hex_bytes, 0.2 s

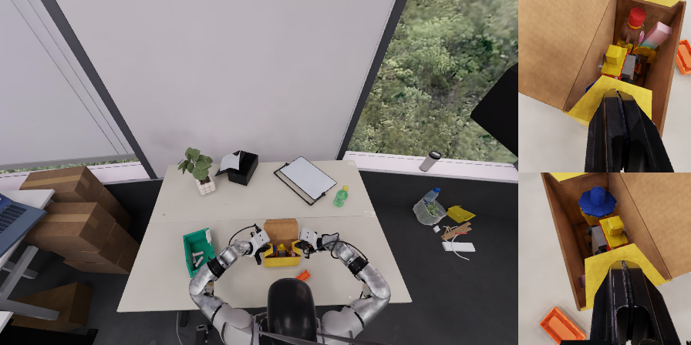R 152 903 365, -71 67 22, 30 1 95, 0. L 31 905 358, 69 67 27, 38 -2 -92, 0. Camera 1039, -1 76 65, 100 1 0

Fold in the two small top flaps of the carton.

81E80976380E7F57EFFFF7D379E773800800800FFF
